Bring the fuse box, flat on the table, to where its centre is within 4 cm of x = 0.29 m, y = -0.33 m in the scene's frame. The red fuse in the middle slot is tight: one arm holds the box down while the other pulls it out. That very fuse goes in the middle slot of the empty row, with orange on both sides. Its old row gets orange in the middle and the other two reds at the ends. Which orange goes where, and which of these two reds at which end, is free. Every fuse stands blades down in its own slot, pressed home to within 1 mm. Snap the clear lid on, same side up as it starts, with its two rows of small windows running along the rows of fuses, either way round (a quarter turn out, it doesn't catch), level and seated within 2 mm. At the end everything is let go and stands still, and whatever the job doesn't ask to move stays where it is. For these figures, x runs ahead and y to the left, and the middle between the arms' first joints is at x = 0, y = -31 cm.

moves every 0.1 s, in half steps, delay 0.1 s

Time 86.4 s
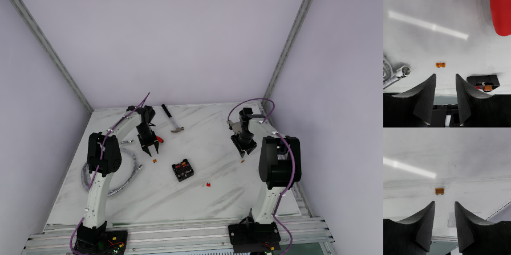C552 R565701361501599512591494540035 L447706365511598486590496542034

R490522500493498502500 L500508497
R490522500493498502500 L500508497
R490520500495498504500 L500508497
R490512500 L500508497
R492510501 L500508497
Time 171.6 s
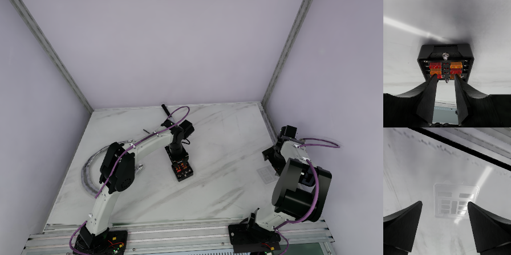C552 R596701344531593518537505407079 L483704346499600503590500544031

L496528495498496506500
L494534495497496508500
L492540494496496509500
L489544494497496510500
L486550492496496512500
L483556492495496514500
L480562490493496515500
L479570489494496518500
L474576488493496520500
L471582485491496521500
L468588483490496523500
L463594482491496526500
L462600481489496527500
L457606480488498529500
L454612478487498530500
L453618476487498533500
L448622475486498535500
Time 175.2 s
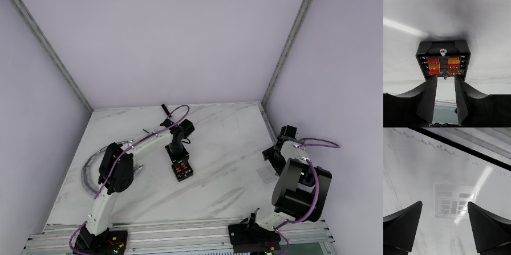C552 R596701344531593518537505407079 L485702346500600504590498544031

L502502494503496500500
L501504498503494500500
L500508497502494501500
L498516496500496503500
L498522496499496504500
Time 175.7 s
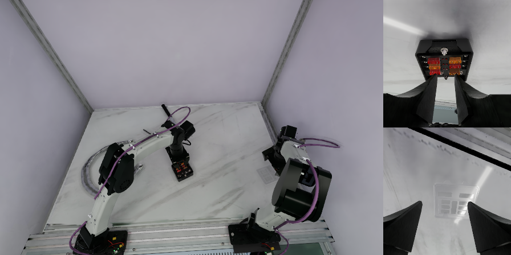C552 R596701344531593518537505407079 L485703345500600504590499545031

L496528495498496506500
L495534494495496506500
L493540492496496509500
L490542493496496509500
L488548493496496512500
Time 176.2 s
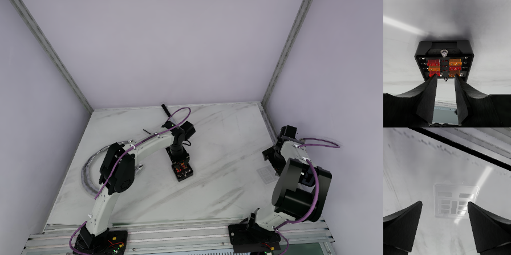C552 R596701344531593518537505407079 L485704345499600503589499545031

L486554492495496514500
L482560491493496515500
L480566490493496515500
L477572487494498518500
L474578488493498520500
L469584484490498523500
L465590483489498524500
L463596482489498527500
L461602482488498529500
L457608480488498529500
L454614478488498531500
L450620477487498533500
L447626474486498535500
L443630472485498536500
L443630472485498536500
L442628473486498537500
L441632472485498539500
L441632472485498539500
L441632472485498539500
L439634471485498539500
L439634471485498539500
L439634471485498539500
L441632472485498539500
L441632472485498539500
L441632472485498539500
L439634471485498539500
L439634471485498539500
L439634471485498539500
L441632472485498539500
L441632472485498539500
L500500500500500500500
L500500500
L498504499
L502506501
L503496502503500500500
L502486504505500496500
L504476505506500495500
L505466506509500494500
L507456508512500491500
L508446509513500490500
L506446509513500490500
L507452508512500491500
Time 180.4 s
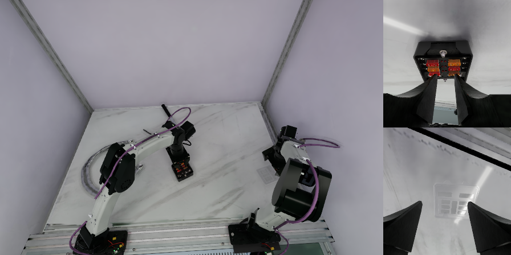C552 R596701344531593518537505407079 L485704345500600504589499545031

L505460506510500493500
L506468505509500494500
L504470505508500493500
L504470505508500493500
L504470505509500494500
L505470504508500493500
L505470504508500493500
L504470505508500493500
L506470505508500493500
L506470505508500493500
L506470505509500494500
L506470505509500494500
L505470504508500493500
L504470505508500493500
L504470505508500493500
L505470504509500494500
L506470505508500493500
L505470504508500493500
L504470505508500493500
L506470505508500493500
L506470505508500493500
L506470505508500493500
L506470505509500494500
L501478508505500496500
L489494517503498500500
L481504521500496503500
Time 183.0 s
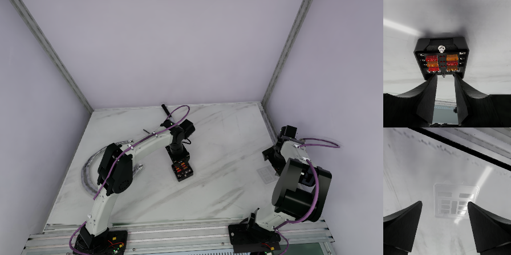C552 R596701344531593518537505407079 L485701346501600505589496545031

L487504517
L488504516
L490506510
L490508507
L490508507
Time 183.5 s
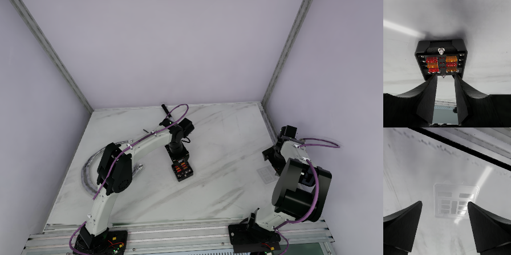C552 R596701344531593518537505407079 L485701347502600506589495545031

L491510506
L491508506
L491508506
L490508507
L491508506
L491510506
L490508507
L491508506
L491508506
L490508507
L491508506
L491508506
L490510507
L490508507
L490508507
L491508506
L491510506
L491510506
L490508507
L490508507
L491510506
L491508506
L491508506
L490508507
L491510506
L490508507
L490508507
L487506510
L487506510
L487506510
L487508510
L488510506
L491510506
L492512504
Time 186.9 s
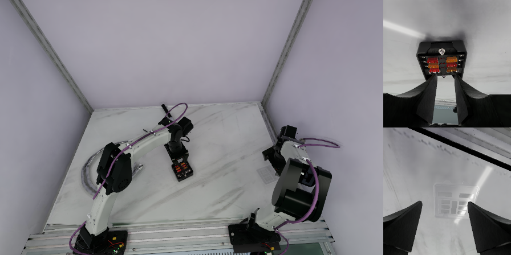C552 R596701344531593518537505407079 L484700348502600506589495545031

L492512504
L492512504
L492512504
L493510502
L495508504
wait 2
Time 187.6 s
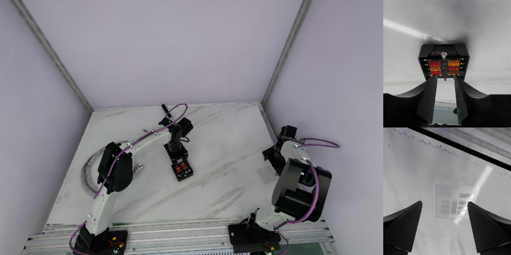C552 R596701344531593518537505407079 L483702348501600505589497546031

hold
L498506499
L500514497498500503500
L499520494
L500528493494500505500
L499528492494500505500
L500528490494500505500
L499524492496500505500
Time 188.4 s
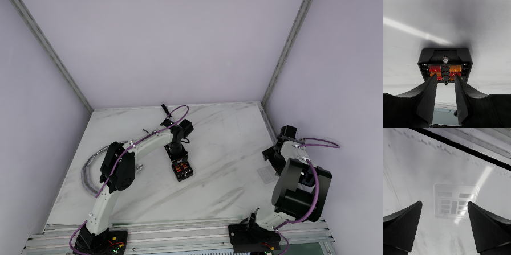C552 R596701344531593518537505407079 L483705348499600503589500546031

L496528492495500506500
L493534490494500508500
L491540488494500508500
L489546489494500511500
L485554486493500512500
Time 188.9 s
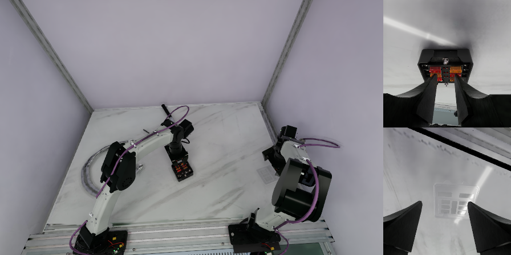C552 R596701344531593518537505407079 L483705348498600503589500546031

L483560487492500514500
L481566485491500516500
L478572483491500518500
L475578483490500520500
L472586481489500521500
L469592481489500521500
L466598479489500524500
L463604476488502526500
L459610474485502529500
L455616473484502531500
L452622471484502533500
L449628468483502535500
L449628468484502533500
L446634469483502535500
L446634469483502535500
L448632470483502535500
L446634469483502535500
L446634469483502535500
L446632469483502535500
L446632469483502535500
L446634469483502535500
L446634469483502535500
L446634469483502535500
L446632469483502535500
L446634469483502535500
L446634469483502535500
L446634469483502535500
L500500500500500500500
hold
L498504499
L500506500
L500506500
R498508496499502502500 L502492504504500498500
R498514493495504504500 L504476505506500495500
R496522489492504504500 L505462506510500493500
R494528485491504506500 L506448509512500491500
R492532481488506506500 L510430510523496483500
R493536480488506506500 L515414514534492476500
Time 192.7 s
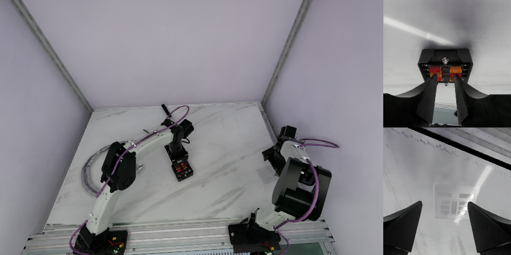C552 R596702344531594517536505407079 L483705348498600503589501545031

R491536478488504506500 L516410515546486467500
R495536476489504504500 L523414520553482460500
R497530478492502504500 L529432522557480458500
R501524478493502502500 L535442524557478455500
R506520479 L534448521557478455500
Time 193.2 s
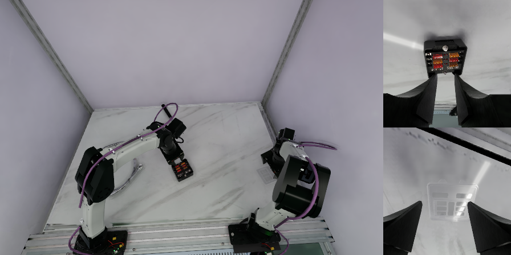C552 R595705341529595513535502406079 L481695348510597523584479550031

R506518479 L536444515558478454500
R506516479 L533440510561478451500
R504514478 L531436509562478449500
R505512481 L528436506563478447500
R504512478 L526438505563478447500
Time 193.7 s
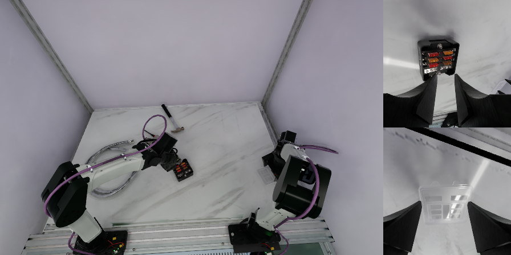C552 R596707338529595511533501406080 L480693345522584549573452549031

R504514475 L522452494563478447500
R503516472 L517464488562478449500
R501516476 L518462496551482456500
R499516474 L517456501548482456500
R498518473493498502500 L519446505546484457500
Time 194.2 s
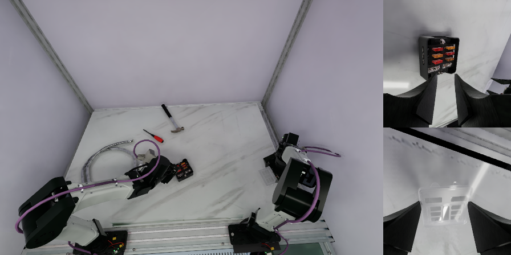C552 R598707337530595513533503406080 L480696338529564571560430539031

R498518473494498501500 L511454496544486458500
R499512482 L510458490538488464500
R503508487 L510454493535490464500
R504504491 L510456497531490466500
R504504491 L505468494528490471500
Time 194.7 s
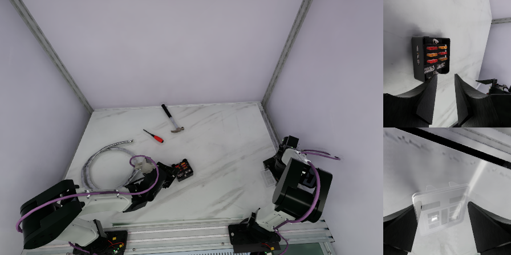C552 R597710334529595510533500406080 L480695337531546583548417528031

R504504491 L503478490522492474500
R503504490 L501480486522492474500
R503502490 L501476488518494476500
R502502491 L500472493516496479500
R500500493 L502468497512498481500
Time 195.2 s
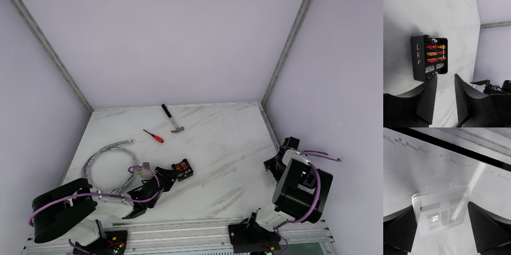C552 R598710333529595510533500406080 L480696335531537588542412522031

R499500494 L504470495509498484500
R499500494 L500480493507500488500
R499500494 L502482491506500489500
R499500494 L502482491504500488500
R499500494 L502484491504500488500
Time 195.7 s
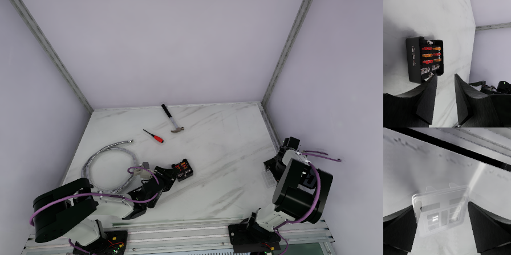C552 R598710333529595510533500406080 L480694336530534589540411520031

R501500496 L502484491504502488500
L503484490506502489500
L503484490506502489500
L503484490506502489500
L502484491506502489500
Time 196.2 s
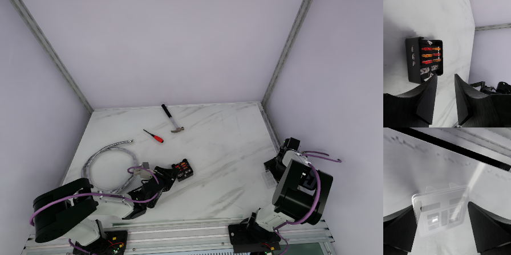C552 R598710332529595510534500406080 L480694336530533589539410520031

L501486488504502491500
L500486490504502491500
L500488490504502491500
L501488488504502491500
L501488488504502491500
L501486488504502491500
L500486490504502491500
L500488490504502491500
L501488488504502491500
L501488488504502491500
L500486490504502491500
L500488490504502491500
L501488488504502491500
R497500500500500503488 L501488488504502491500
R498500499500500503488 L500486490504502491500
R497500500500500503489 L500486490504502491500
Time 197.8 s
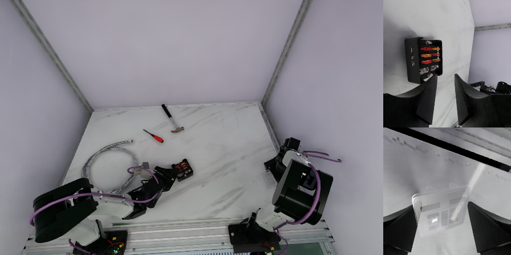C552 R598710332529595511534500406080 L480694336531533589539410520031

R498500499 L501488488504502491500
R497502500 L501488488504502491500
R497502500 L501488488504502491500
R498502499 L501486488504502491500
L500486490504502491500
L502486491504502491500
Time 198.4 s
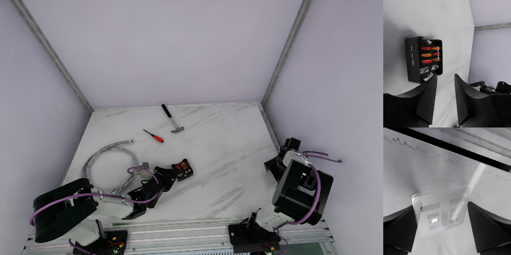C552 R598710332529595511533501406079 L480694336531533589539410520031

L502484494504500491500
L502486494504500491500
L502486494504500491500
L502486494504500491500
L502488494503502492500
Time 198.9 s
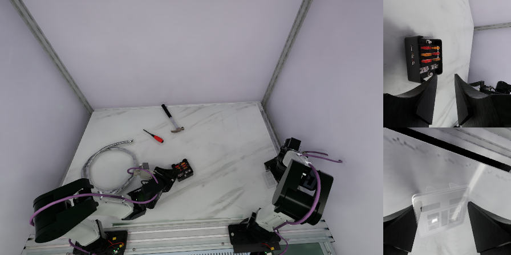C552 R598710332529595511534501406079 L480694336531532589539410519031

L500488493503502492500
L500490493502502491500
L500490493503502492500
L500488493503502492500
L502488494503502492500
L502488494503502492500
L502488494503502492500
L502488494503502492500
L502488494502502491500
L502488494502502491500
L502488494503502492500
L502488494503502492500
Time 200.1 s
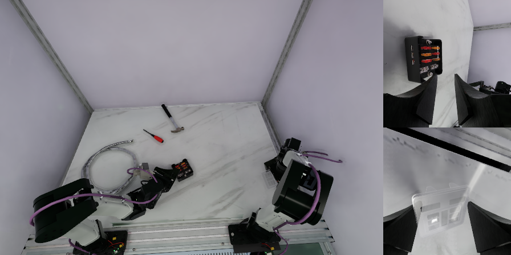C552 R598710332529595511534501406079 L480694336531532589538410519031

L502488494503502492500
L502490494502502494500
L504490495502502494500
L502490494502502494500
R502488504505500496490 L502490494502502494500
R504474508509500494490 L502490494502502494500
R506462512514500491490 L502490494502502494500
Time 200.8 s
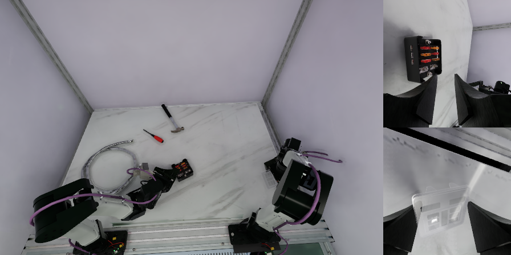C552 R598710333529595511534501406079 L480693336531532590538409519031

R511450516517500488490 L502490494502502494500
R487446517514490488490 L504490495502502494500
R463448519507478490490 L504488498502502494500
R430456519500460493490 L506490499
R409462521496446495490 L503492500
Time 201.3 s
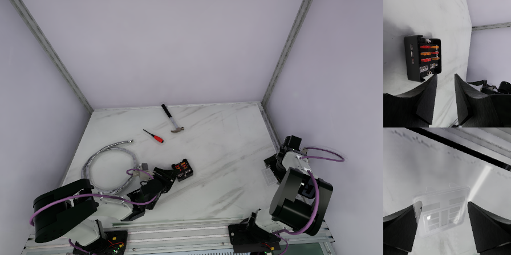C552 R595704335530593520539507408079 L480693335532531590537409518031

R384462527496436495490 L503494500
R364462532496430495490 L503494500
R348462540499428494490 L501496498
R345458548502432494490 L501496498
R346456553505436494490 L501496498
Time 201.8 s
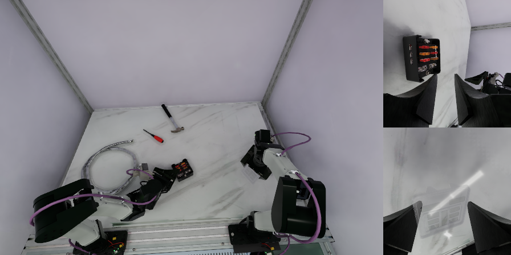C552 R569701339520594526575503434079 L480693335532530590536409518031

R346462553505438494490 L503496500
R345472548502440494490 L503494500
R346476543500440493490 L503494500
R346476543502436494490 L503494500
R342476542502432494490 L503496500
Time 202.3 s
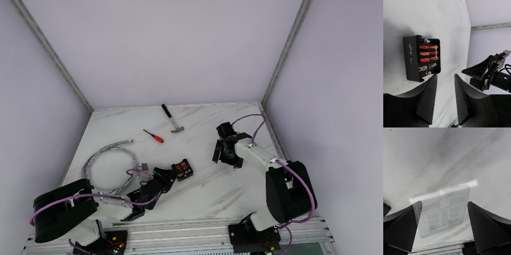C552 R536697347506595531597502474079 L480693335532530590536409518031

R340480538502426497490 L503494500
R335482535502420497490 L503496500
R353486528501424498490 L503494500
R370488521501430498490 L503496500
R393494514503450500490 L503496500
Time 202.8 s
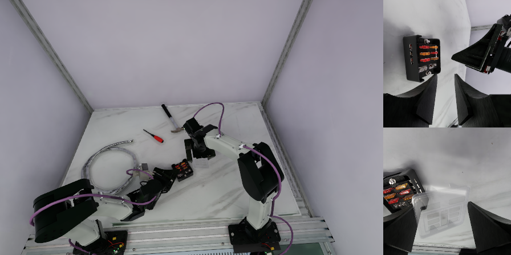C552 R505697353493595530598501521079 L480693335532530590536409518031

R404498507506466499490 L503494500
R435496503506482499490 L503494500
R460490502506490499490 L503496500
R482484507506496502490 L503496500
R490480513506500502490 L503494500
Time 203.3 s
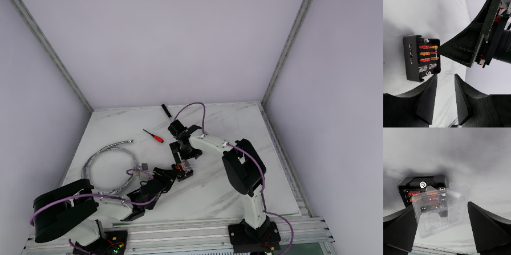C552 R492700353488596527592501539079 L480693335532530590536409518031

R489480514508500503490 L503494500
R489480514508500503490 L503496500
R489480514508500503490 L503494500
R489480514506500502490 L503496500
R489480514508500503490 L503494500
R489480514506500502490 L503494500
R491484511506500502490 L503496500
R491484511506500502490 L503496500
R493486510 L503494500
R493486510 L504494498
R493486510 L504496498
R493486510 L503496500
R493486510 L503496500
R493486510 L503496500
R493486510 L503496500
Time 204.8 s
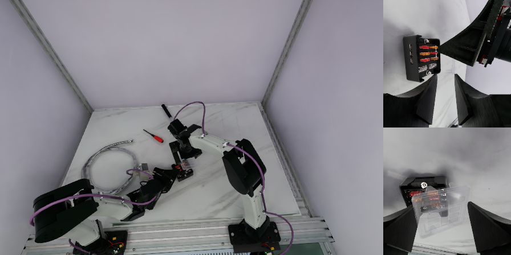C552 R491699353487595527592501539079 L480693335532530590536409518031

R495490506 L503494500
R498494503 L503496500
L503496500
L503496500
L503496500
L501496498
R495498496501498498490 L501496498
R489498491501496498490 L500496500
R483500487501494498490 L500496500
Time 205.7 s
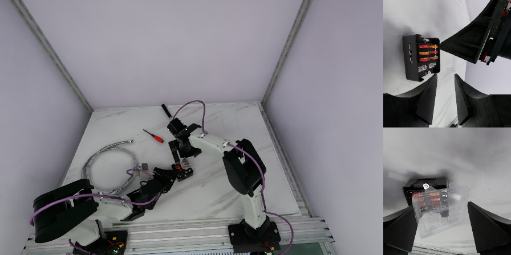C552 R490698354487595529592501539079 L480693335532530590536408518031

R482500484501494498490
R482502484500494500490
R484502485500494500490
R485504486
R484504488500496500490
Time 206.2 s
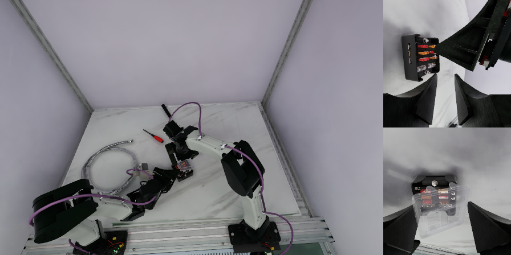C552 R487698351485595528590501543079 L480692335533530590536408518031

R486504489
R487504490500496500490
R487506490
R487506490
R490506493
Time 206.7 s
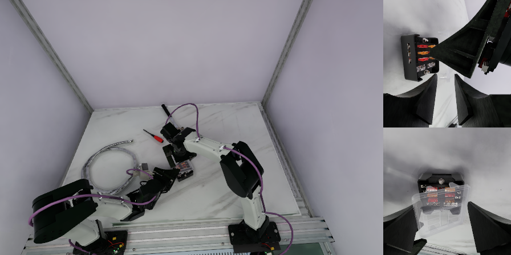C552 R485698349485595528589501546079 L480692335533530590535408518031

R494506498
R497506500
R499506502
R499506502
R499506502
R499506502
R499506502
R499506502
R499506502
R499506502
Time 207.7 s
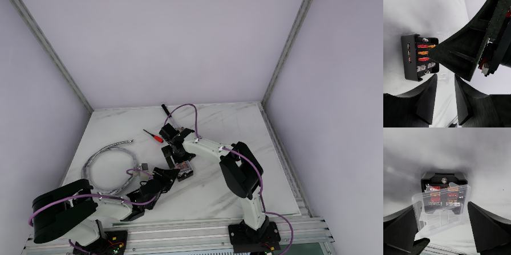C552 R484698348484595528589501546079 L480692335533530590535408518031

R500506500
R500506500
hold
hold
L500500500500500500469
